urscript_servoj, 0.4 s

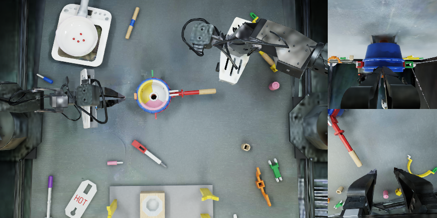R joints -32 -1 21 4 61 -16, 174 -154 119, 2 13 -99, 96 -28 -2, 35. L joints 22 -9 66 29 -31 -17, 80 122 81, 6 -86 -50, 100 7 -1, 0. Camera 0 7 849, 7 0 -100, 0 -100 0
servoj([-0.5586, -0.0130, 0.3677, 0.0724, 1.0707, -0.2797]) # right
rq_move(109) # right
servoj([0.3760, -0.1513, 1.1522, 0.5005, -0.5377, -0.2900]) # left
rq_move(255) # left

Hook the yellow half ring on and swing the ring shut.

servoj([-0.8819, -0.0717, 0.4991, 0.0269, 1.1274, -0.1302]) # right
rq_move(108) # right
servoj([0.3760, -0.1515, 1.1531, 0.4999, -0.5377, -0.2900]) # left
